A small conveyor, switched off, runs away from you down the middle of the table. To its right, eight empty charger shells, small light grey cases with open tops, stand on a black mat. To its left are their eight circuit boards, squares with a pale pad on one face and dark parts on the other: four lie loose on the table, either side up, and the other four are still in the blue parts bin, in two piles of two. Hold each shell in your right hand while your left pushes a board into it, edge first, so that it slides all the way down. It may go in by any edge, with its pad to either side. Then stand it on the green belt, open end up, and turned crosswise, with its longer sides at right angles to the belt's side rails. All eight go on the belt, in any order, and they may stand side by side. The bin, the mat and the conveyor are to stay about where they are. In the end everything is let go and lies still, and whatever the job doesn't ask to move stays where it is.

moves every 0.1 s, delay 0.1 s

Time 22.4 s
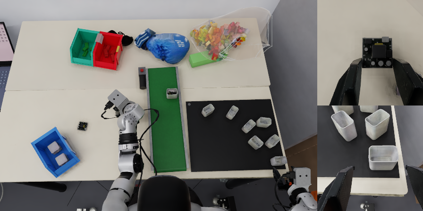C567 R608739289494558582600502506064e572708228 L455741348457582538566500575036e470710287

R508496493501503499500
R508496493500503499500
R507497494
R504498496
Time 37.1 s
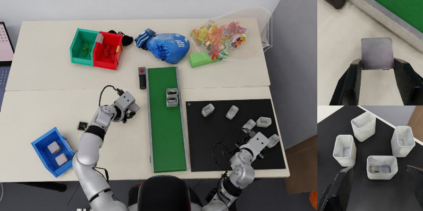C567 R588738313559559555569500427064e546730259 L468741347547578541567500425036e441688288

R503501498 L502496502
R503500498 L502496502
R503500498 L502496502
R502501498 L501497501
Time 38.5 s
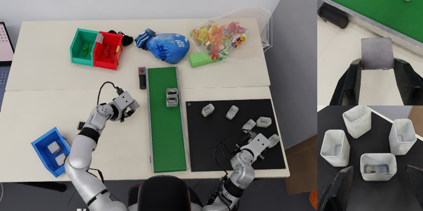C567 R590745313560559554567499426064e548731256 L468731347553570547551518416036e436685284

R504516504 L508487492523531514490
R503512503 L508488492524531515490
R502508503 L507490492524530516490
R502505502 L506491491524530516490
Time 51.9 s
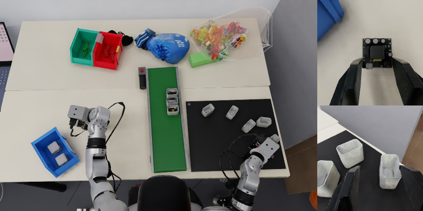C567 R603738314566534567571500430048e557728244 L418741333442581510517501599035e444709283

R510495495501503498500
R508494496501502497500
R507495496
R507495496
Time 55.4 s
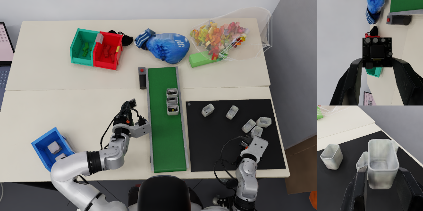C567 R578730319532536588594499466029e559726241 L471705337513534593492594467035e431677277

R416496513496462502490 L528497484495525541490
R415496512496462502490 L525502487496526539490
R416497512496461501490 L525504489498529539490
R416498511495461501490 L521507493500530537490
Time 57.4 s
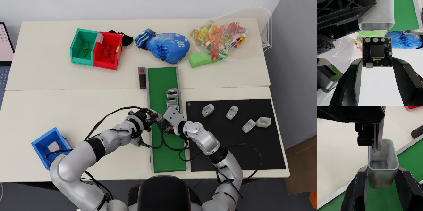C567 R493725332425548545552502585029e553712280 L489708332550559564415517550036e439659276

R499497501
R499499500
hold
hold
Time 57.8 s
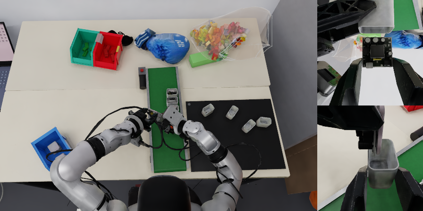C567 R493724332424547545552502586029e553712280 L489708333550559564415517550036e439659276

hold
L502502501
L503503502
L504504504
L503504505
L503504505
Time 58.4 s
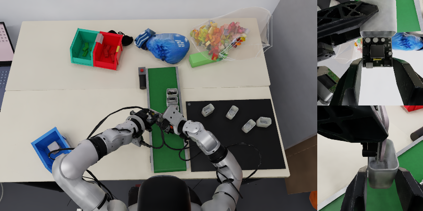C567 R493724332424547545552502586029e553712280 L491710333550560563415517551036e440660278

L503504505
L503504505
L502505505e500507505
L502505503e498508504
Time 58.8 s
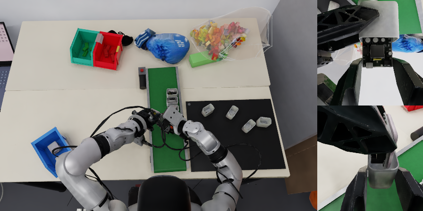C567 R493725332424547545552502586029e553712280 L492713334550560563415517551036e441661280

L502505502
L501505500
L501506500
L502506498
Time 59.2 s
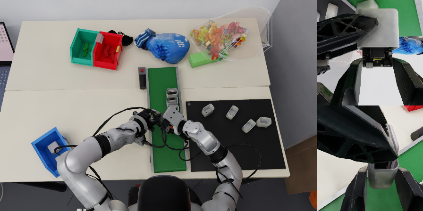C567 R493725332424548545552502586029e553712280 L492716335550559564415517550036e441664281

L502505499
L501503499
hold
hold
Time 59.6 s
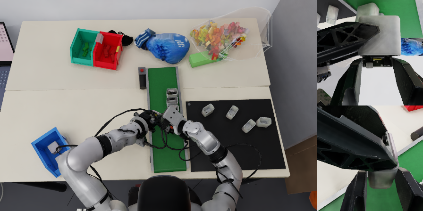C567 R493725332424548545552502586029e553712280 L493717334550559564415517550036e441665282

hold
hold
L499500499500500500516
L499500500500500500516
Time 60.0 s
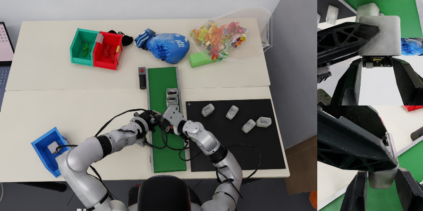C567 R493725332424548545552502586029e553712280 L493717334550559564415517550039e441665282

L500500500500500500511
hold
hold
hold
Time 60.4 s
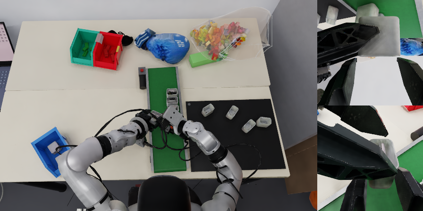C567 R493725332424548545552502586029e553712280 L493717334550559564415517550050e439665280

L491493494497493494500
L482487488494486488500
R501499489501495501490 L468486484493474478500
R502497478502490502490 L460489484494467472500
R503494460503482505490 L452496490499461468500
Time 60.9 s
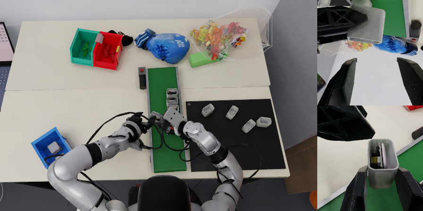C567 R493725330423548543550502587029e555712279 L483713331544554572411534530050e433666275

R502490448504476507490 L450501495503459468500
R502488439504472509490 L446505500509458469500
R501486436504470510490 L442504503513457469500
R501491440503472509490 L442502501515458467500
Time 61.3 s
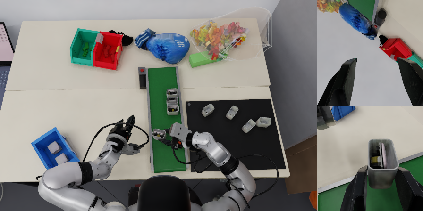C567 R496724309410540518520502598030e564713269 L462717330515537592430570483050e425677269

R502495446503475509490 L442500498515458466500
R502508464502483506490 L446499493514462465500
R502519480502490503490 L452496491514466464500
R500525492501496501490 L458491488515470461500
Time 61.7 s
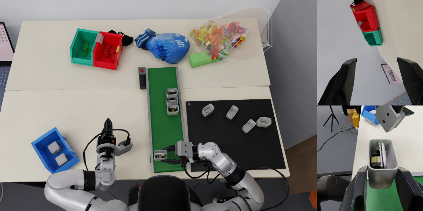C567 R496724296405532498498501600030e568714262 L444723326484529594470590467050e423691266

R501526497 L461487487517472459500
R501522499 L463486484518472456500
R501520499 L464485482518473455500
R501517498 L465486477518473455500
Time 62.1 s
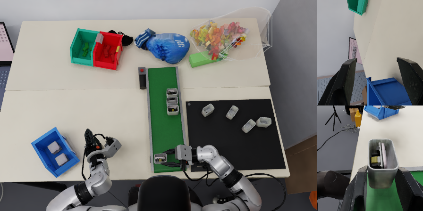C567 R496732295405531497497500600030e566717260 L428727317461534585538591481050e423707249

R501515498 L466489474516474456500
R501512498 L469492471516473457500
R500510498 L469496469514473458500
R500509497 L469502467513471459500
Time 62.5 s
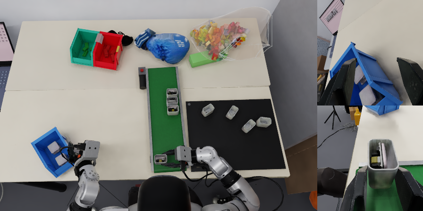C567 R496736295405532497497499600030e565718259 L417727307454545576582555517050e431720238

R501508497 L468505466512470460500
R501506497 L472509469510472466500
R501504497 L476512473508476471500
R500503497 L486512484506484479500
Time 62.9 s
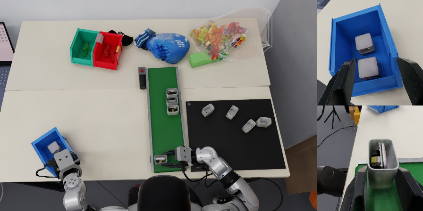C567 R496737295405532497497499600030e565719259 L405730296449556565583513554050e438727239

R500503497 L490513491505489485500
R500503498 L495508496502495494500e499498488
R500503498 L498502498e497496488
R500502499 L502498501
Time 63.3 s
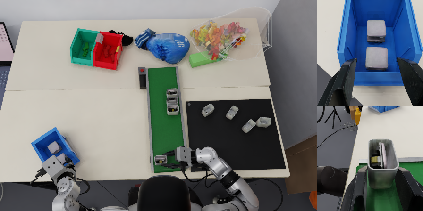C567 R496738294405532496496500600030e565719259 L402734293450561561577499564050e439728239

L503497503
L503497502
L502497502
L502498501
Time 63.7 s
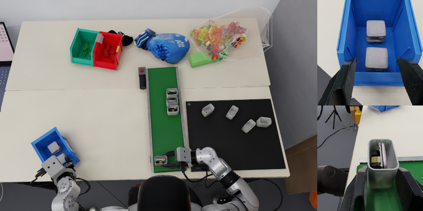C567 R496738294405532496496501600030e565719259 L402734294450560562577499563050e439727238

hold
hold
hold
hold
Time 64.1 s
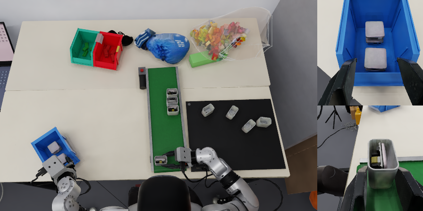C567 R496738294405532496496501600030e565719259 L402734294450560563578500562050e438727238

hold
R501501500 L500502500498500498500
R502503500 L499504501496500497500
R502506500 L498510502492501493500
R502508500 L498515502488501491500e483488510
R502507500 L499519504485501488500
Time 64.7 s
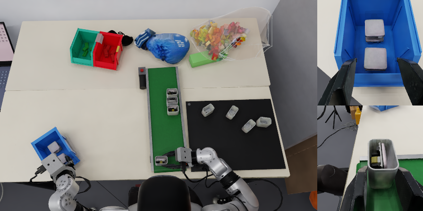C567 R497739294405532496496501600030e565719258 L401735295453567558578502562050e435725241

R501506500 L501521506484501486500
R501503500500500500523 L500520505485501486500e481480508
R500502500500500500523 L500520502486501487500e481478503
R500488500500500500516 L500517502489500490500
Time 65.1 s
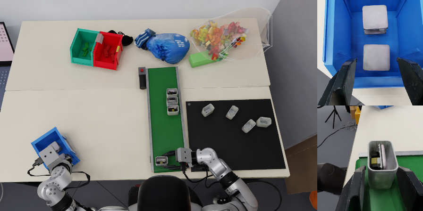C567 R497741294405531496496500600043e565719258 L400740296462580546579502561050e429720245

R500475500 L502514504492499490500
R509458507500508501500 L501508504495499493500
R517451514500517501500 L500505502496499495500e491485499
R534466526500533501500 L499503501498500497492e491486494
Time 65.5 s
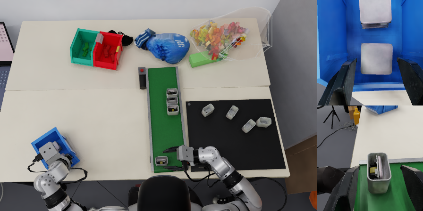C567 R500730296406533504504500600051e568716256 L400745297471588537579501561050e425715246

R546484535500545502500 L500501502500500498492
R556497543501552501500 L502500503501500498476
R559499547503553500500 L499498502501499500480
R560502546503553499500 L499498501501499500487
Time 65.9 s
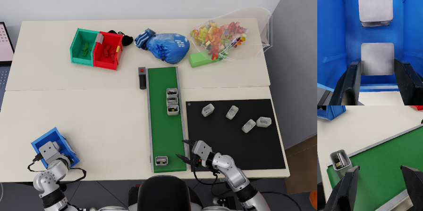C567 R518729309423532555559502581051e571714245 L401746297472589536580501560036e424712244

R562505544501554500500 L499498501501499500487e497495497
R563508542500554499500 L499493501505499503487e499498491
R564510540499554499500 L500489502509500506490
R565512539499554498500 L501480505516501510490
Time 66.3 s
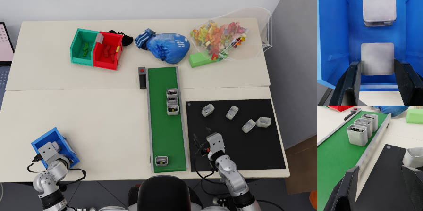C567 R538731325473530591596502528051e565721244 L401745297470587539579500561036e424712242

R566514537498554498500 L497473504520500515490
R564515534497552497496 L496470504521500516490
R561516530496550497500 L495469504521499516490
R552515523496541497500 L495475503516499514490
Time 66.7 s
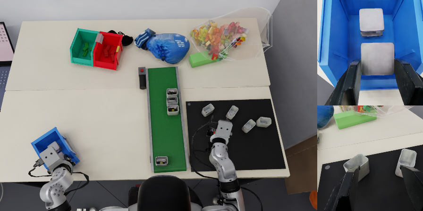C567 R558734339531532590594503467048e555727256 L401737298458571557580498560036e428717235

R544511517498534497500 L496480501513499511490
R527506507499520497500 L497488501507499507490
R513502502499509498500 L497493500503499504490
R505498500500502498500 L497497500
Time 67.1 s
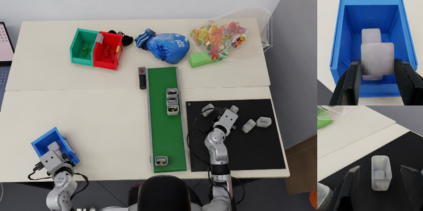C567 R568738343555534577581501442048e548727265 L401733298452561564580499560036e431719232

R501496501 L498499499
R500495502 L498499499
R500495502 L498499499
R500495501
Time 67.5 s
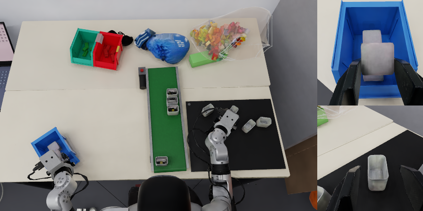C567 R569738343556534576580500441048e548727265 L400732298452560564579500561036e430719232

R500497501
R499497501
hold
hold
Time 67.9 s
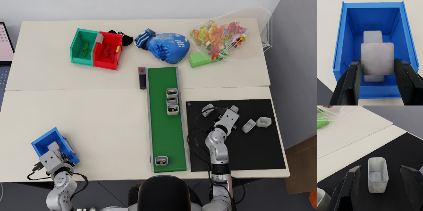C567 R569737343556533576580500441048e548727265 L400732298451560563579500561036e431719232

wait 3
R501506501 L504490501503503503490
R502511503 L508480501506506507490
R503520505 L521472503508516515490
R502526505 L533470505510525522490
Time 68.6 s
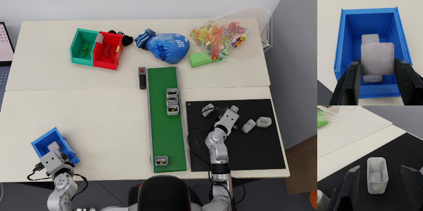C567 R570740344557532576580499440048e548727266 L403727298452553570584503555036e432718228

R502525505 L543471507511531527490
R502522504 L549474509512534529490
R501516503 L553477511513535530490
R500513502 L556479511514535531490
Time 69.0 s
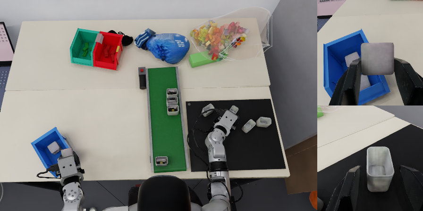C567 R571747345557532575580499440048e547727266 L418720300470531590593528522036e435714218

R500509501 L558481511513534533490
R499507501 L559484511511533534490
R498504500500500500488 L557487512509530536490
R498503500500500500488 L553489512507526538490
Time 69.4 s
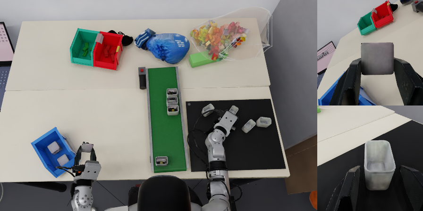C567 R572749346557532575580499440042e546727267 L437713304500511599577563493036e434710215

R498502500500500500473 L547492513505522539490
R498503500500500501479 L545490514505520540490
R498502500500500501486 L536493513504515537490
R498502500499500501487 L529495511503512534490
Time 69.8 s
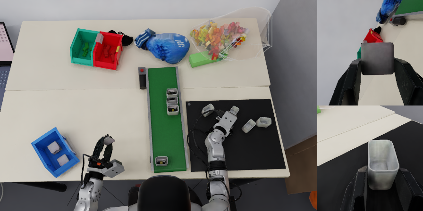C567 R571749346557532575580499440029e546727267 L454709310522511597534592482036e427708224

R497489499499499501487 L524496509503509529490
R496476497 L523495507503509526490e513536522
R487458494500494501490 L524496507502509527490
R479448491500489501490 L525497507501511530490
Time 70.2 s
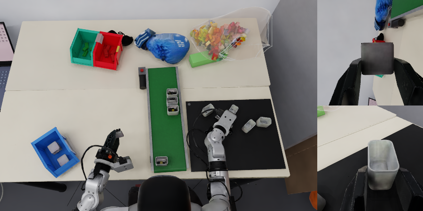C567 R570744345556533576581498441029e547727266 L460708314528515595505598483036e426712233

R456457490498474502490 L527496510502513534490
R437472489497462503490 L529496512503515536490
R425485488495454502490 L528499515503517539490
R419490488495451502490 L525504517503517540490
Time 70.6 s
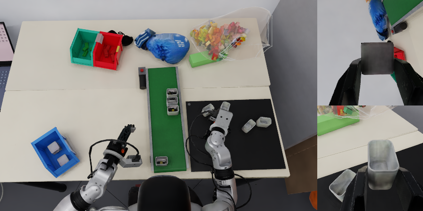C567 R555731342529535589595499469029e552726263 L471704318537524590460591492036e422708248

R419493486494451501490 L525506519504518540490e505482543
R420495485493452501490 L525508520505520540490e510485542
R421494485494452500490 L523511520506521538490
R423495484494452500490 L521513521507521536490
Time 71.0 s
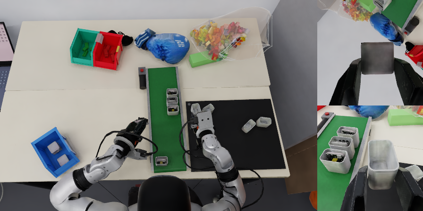C567 R523726338468540586593498536029e557720267 L482703325545537581420557518036e424700266

R429498484493454499490 L519514521508521531490
R434499485494457498490 L518513521509520528490
R449500489495467498490 L511513518508516521490
R462501492496475498490 L508509515508513515490
